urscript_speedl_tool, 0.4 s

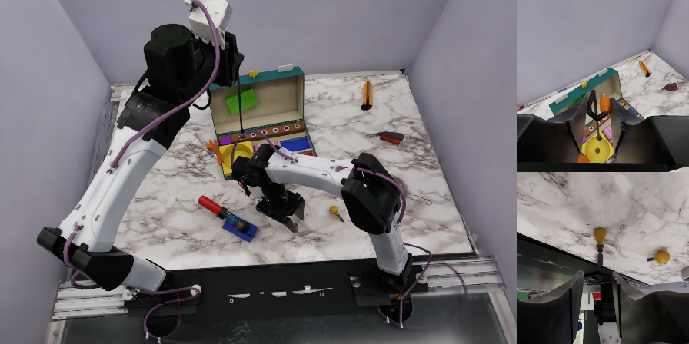R 87 816 290, 24 95 -18, 58 1 82, 36. L -60 440 520, 46 10 88, 89 0 -46, 29. Camera 890, -1 88 48, 100 2 0

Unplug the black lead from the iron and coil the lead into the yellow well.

speedl(in_tool([0.001, 0.000, 0.000, 0.00, 0.01, 0.00]), a=5) # right
rq_move(152) # right
speedl(in_tool([0.005, 0.001, -0.003, -0.01, 0.01, -0.01]), a=5) # left
rq_move(255) # left
